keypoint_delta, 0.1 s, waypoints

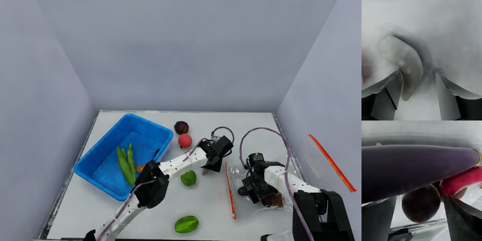R 356 832 287, 30 95 10, 90 -31 31, 66. L 131 846 443, 13 88 45, 96 1 -29, 50. Camera 864, -1 75 66, 100 1 0

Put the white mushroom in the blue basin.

R501506496510498500501498498 L499505509497498506496497502
